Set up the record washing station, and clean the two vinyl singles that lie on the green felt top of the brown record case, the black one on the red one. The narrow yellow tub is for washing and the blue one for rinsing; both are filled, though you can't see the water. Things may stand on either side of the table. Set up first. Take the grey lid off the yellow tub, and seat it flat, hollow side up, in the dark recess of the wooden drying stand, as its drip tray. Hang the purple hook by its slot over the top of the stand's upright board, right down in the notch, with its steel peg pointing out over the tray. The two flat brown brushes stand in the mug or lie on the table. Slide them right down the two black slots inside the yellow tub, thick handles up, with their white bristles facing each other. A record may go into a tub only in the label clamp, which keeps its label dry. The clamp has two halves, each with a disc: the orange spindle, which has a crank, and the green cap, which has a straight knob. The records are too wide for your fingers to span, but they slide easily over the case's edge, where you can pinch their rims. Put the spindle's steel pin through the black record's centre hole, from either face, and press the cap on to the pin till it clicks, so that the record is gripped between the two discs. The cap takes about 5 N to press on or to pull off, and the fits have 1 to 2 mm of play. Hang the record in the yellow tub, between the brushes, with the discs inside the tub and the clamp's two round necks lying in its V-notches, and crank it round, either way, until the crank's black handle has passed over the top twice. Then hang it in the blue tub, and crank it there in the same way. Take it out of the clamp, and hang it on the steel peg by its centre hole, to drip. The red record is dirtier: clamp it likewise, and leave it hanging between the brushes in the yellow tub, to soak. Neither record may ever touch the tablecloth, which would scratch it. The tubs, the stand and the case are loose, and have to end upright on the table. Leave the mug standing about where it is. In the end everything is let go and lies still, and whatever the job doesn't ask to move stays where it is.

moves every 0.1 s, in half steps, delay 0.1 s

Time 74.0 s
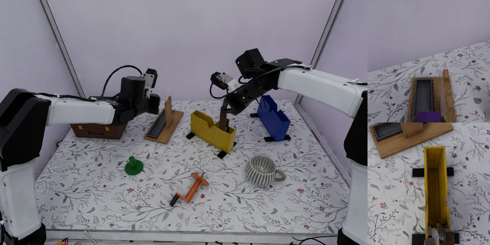C540 R529612397456581540567499575010 L466611422528538588595504468017

L498494500505500491490
L496496500505500493490
L496498500503498494490
L496500498
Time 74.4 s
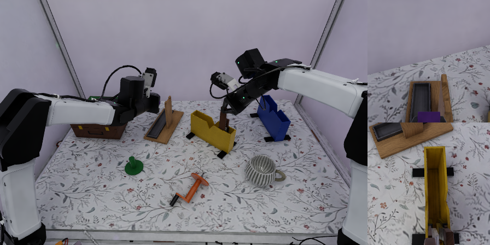C540 R529612397456581540567499575010 L466611423529536589595501468017

L498496498
L498496498
L498496498
L498496498
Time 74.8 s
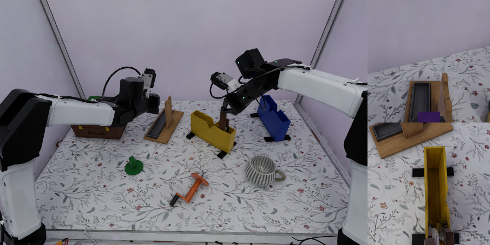C540 R529612397456581540567499575010 L466611423529535589595500469017

L498494498
L498494498
L498494500
L500494498
R500510502502500502509 L500494498
R498524504 L500494498
R498538502 L500494498
R498548502 L500496498
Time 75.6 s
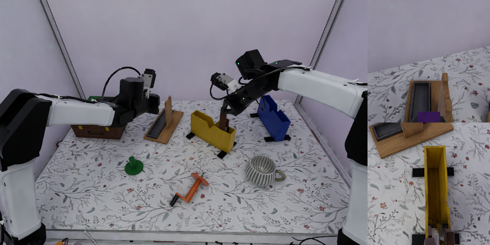C540 R529613397456580540566499575010 L466611423529536589595500469017

R498552504 L500494498
R497548506 L500496498
R497546506502500500500 L500496500
R497540506 L500496500
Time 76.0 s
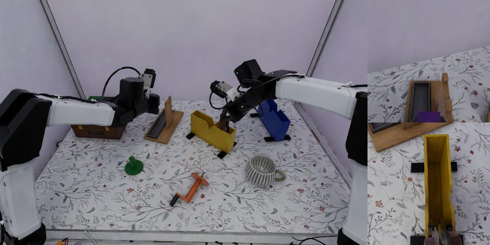C540 R529621396457581540566499575010 L466611423529535589595500469017

R497536506
R498534504
R498532504
R498532504500500500500
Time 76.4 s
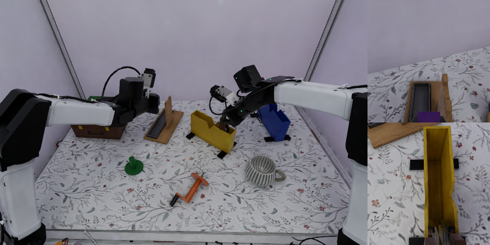C540 R529625396457581540566499575010 L466611423529535589595500469017

R500530504
R500532502
R500532502498500498500
R500528502
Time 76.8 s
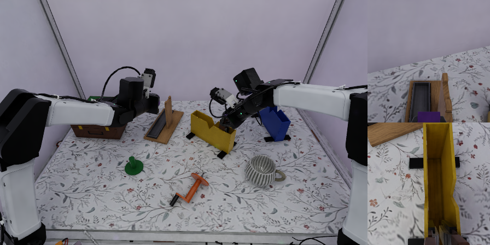C540 R529627396457581540567499575010 L465611422529536589595500469017

R500522502
R500522502
R500522502
R500522502
R500522502
R500522502
R500520502
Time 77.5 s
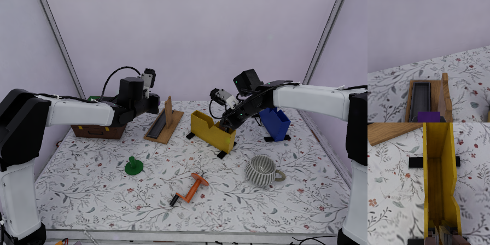C540 R529627396457581540567499575010 L465611422529536589595500469017

R500518502
R500512502
R502506502
R502506500
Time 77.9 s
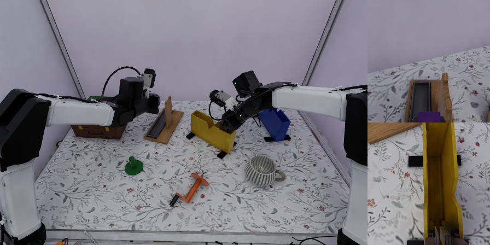C540 R529629396457581540566499575010 L465611422529536589595500469017

R502506500
R500506500
R500506500
R502506500
R502506500
R502506500
R500506500
R500506500
R500504500498500500514 L510496517504500498490
R502504500498500500507 L520496535506500497490
L529496550506500497490
R500482500 L534516558504500498490
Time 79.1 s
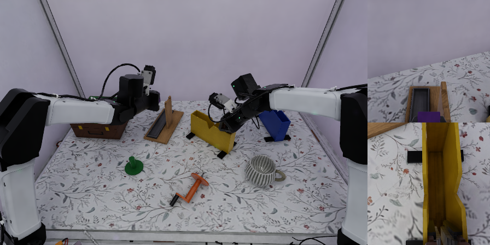C540 R529633396458583538566499575018 L467604425530530590595499469017

R500450500509500507500 L530542554500500500490
R502426498515500510500 L527552547
R502404498519500512500 L526548533
R502386498523500513500 L530538524
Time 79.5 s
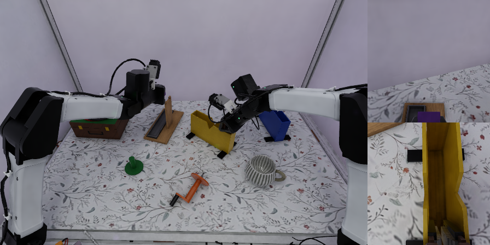C540 R529632396458582538566499575017 L471605432531528591595498469017

R509410491515500506500 L531540512
R516448484506498499500 L528548505494500503490
R492440467506482485500 L524554501491500505490
R465418452509468473500 L520558498491500505490
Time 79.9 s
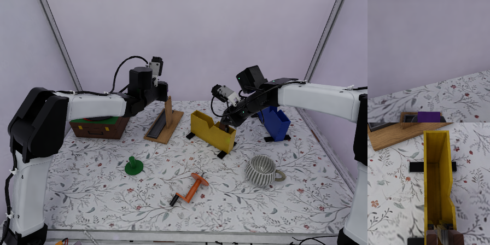C540 R530623395456579542566496575017 L474603434531526591595498468017

R439414431517448460511 L512554501491498505490
R420434410520434452511 L507550505491498505490
R421504378513422435515 L507558505491498505490
R433554366511418425508 L507564505491498505490
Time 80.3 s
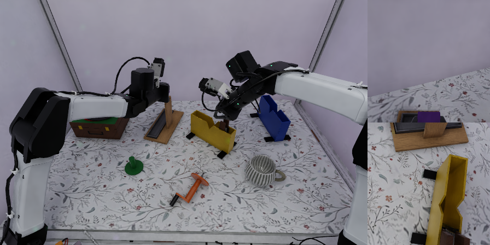C540 R520610387458581541545479587029 L475604433532526591595498468017

R445568369513416421511 L508568503489498507490
R452560376515414423507 L506560501491498505490
R459540383520412428508 L506554501491500505490
R462526389524412432505 L506554501491500505490
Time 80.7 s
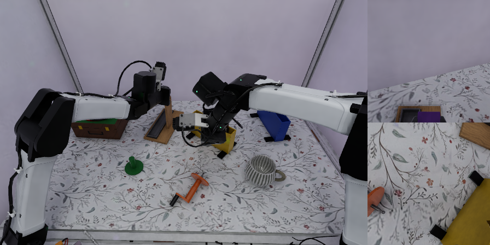C540 R509621366474592530495468594041 L475609434531529591595499468017

R466530389524412434507 L506552501491500505490
R467534387523412436505 L504548498494500503490
R475546405520424446500 L502548500494498503490
R485554422519436454500 L498550502492498503490
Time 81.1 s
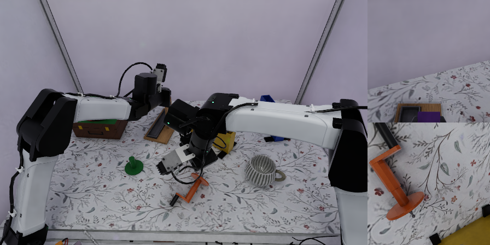C540 R502627349487594531446467578048 L475611434530530590595499468017

R496558445516452464500 L498556502491498505490
R505568460514462467500 L498560502491498505490
R504568468509470473500 L498556502491498505490
R501564470509474477500 L498550502492498503490
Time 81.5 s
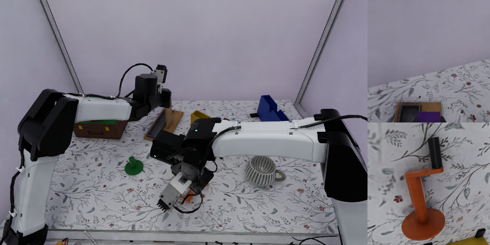C540 R501636339496594534423475559048 L475612434530531590595499468017

R501540478506482485500 L498548502494498503490
R500520486505490493500 L498546502494498503490
R499504494504494496500 L498546502494498503490
R502500496504496496500 L498544502494498503490
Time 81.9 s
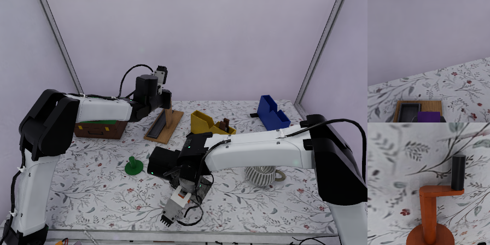C540 R500642337499593535417479552048 L475614434530532590595500468017

R505500494502498496500 L498542502494498503490
R507500495503498494500 L498540500494498503490
R505500493 L498538500494498503490
R505500493 L496526500
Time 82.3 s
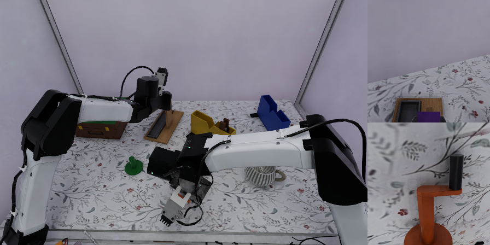C540 R500642337498593537417478551048 L475616435530534589595500468017

R505500494 L496514500
R506500499 L496512498
R504500500 L496512498
L496512498
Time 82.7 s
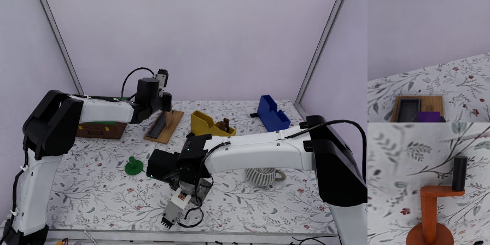C540 R501642336500593537416480550048 L475617435529534589595500469017

L496512498
L496512498
L496512498
R496498502 L496512498
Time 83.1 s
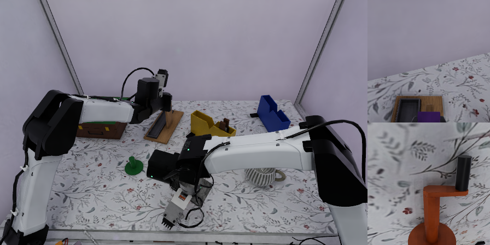C540 R501642336501593537416481550048 L475617435529534589595500469017

R496498502 L498510498
R496496502 L498510498
R496496502 L498510498
R494522517505500507500 L498510498498500502526
R492550533509500511500 L498510498498500502526
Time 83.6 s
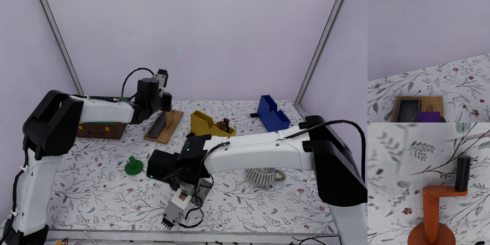C540 R501642336500593537416480550048 L475617435529534590595500469017

R495570540509500509500 L498510498498500502524
R501578542507500505500 L502496500
R499568544506500505500 L499470476
R501564540 L494456447504504496500
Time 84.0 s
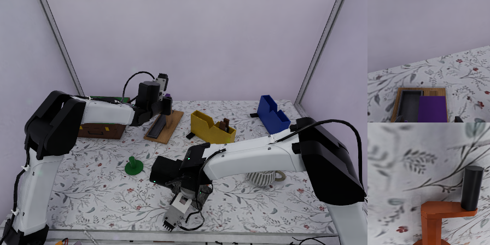C540 R501651339498592539416477549048 L474622434527538589595501470041

R503544528 L472444426499500492500
R502526518 L459414419498496486500
R501512512 L440376425497488473506
R503508508 L421354431496482465506
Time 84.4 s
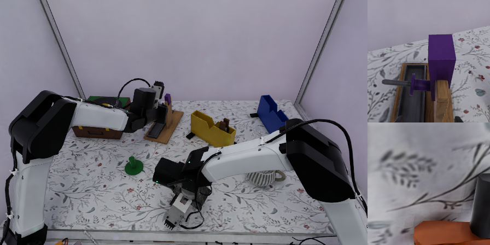C540 R500657342497592540416476549048 L469625424526545586596500471042

R507508507 L402370441489474456511
R509506505 L389398451481468452508
R507502505 L375448470470460444516
R504500504 L374490480459456439512
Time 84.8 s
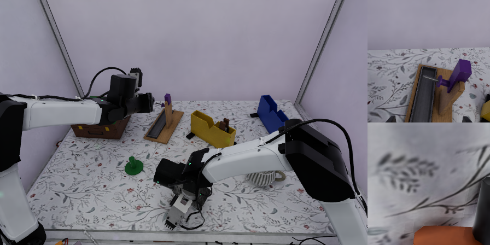C540 R501658343497591540416476548048 L454608416521544587597482485056

R504498504 L375516482453450432519
R504500504 L378524478454446426512
R504500504 L383514470458442425519
R504500504 L387500463462438423512
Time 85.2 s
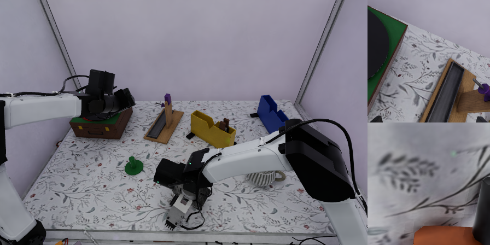C540 R501658343496591541416475548048 L429615415510560579585454525080

R504500502 L394490458466436424511
L399486454470436424500
L409490465476438429506
L420494477481442435500
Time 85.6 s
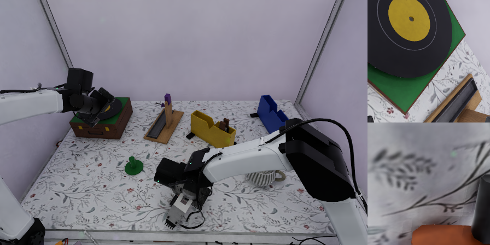C540 R501658343496591541416475548048 L412619411505570571557440556091

L439508501486452446500
L456522519491460455500
L472534537492470465500
L480544550493478471500
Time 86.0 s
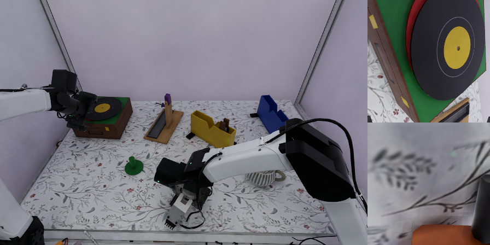C540 R501658343496591541416475548048 L400625408502577564525437574094

L485526557501482476500
L487506559506486479500
L494478552514490485500
L501460544517496490500
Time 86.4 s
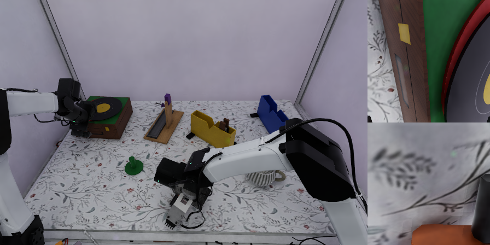C540 R501658343496591541416475549048 L396638412503582557509443582094

L504454537517500494500
L506452533517502494500
L507454531517502496500
L507454531515502496500
